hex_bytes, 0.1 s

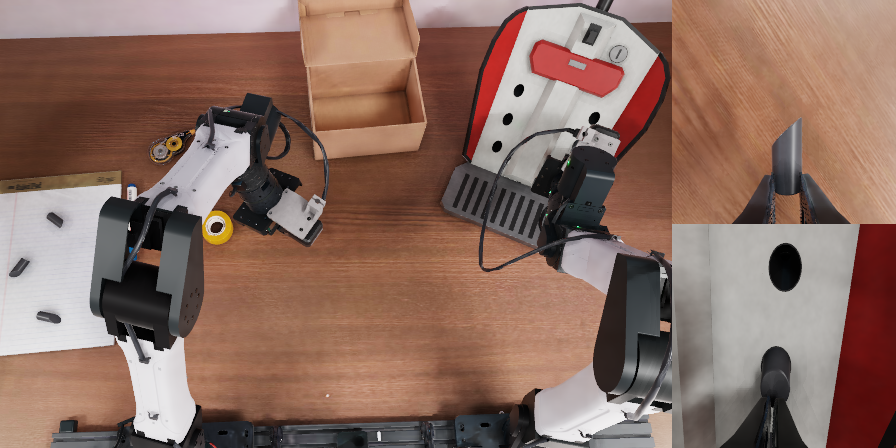R 387 824 418, 36 51 78, 91 -2 -41, 3. L -80 859 311, 31 93 -21, -54 -1 -84, 12. Camera 913, 0 94 35, 100 0 0

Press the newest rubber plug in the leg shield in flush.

80D808814800800800F5D800800800800800800F09
